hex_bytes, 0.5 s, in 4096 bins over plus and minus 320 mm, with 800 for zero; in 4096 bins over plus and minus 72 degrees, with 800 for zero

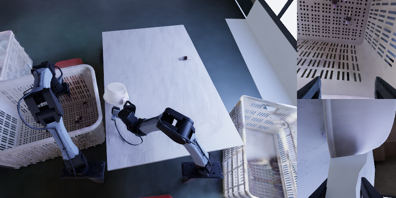R -113 854 519, -23 31 92, 16 -92 35, 33. L -497 827 551, -1 100 2, 91 0 40, 61. Camera 1344, 2 83 55, 100 -2 0

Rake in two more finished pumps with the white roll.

7FF8157FB7FF7FD7F5FFF8008008008008008005F5
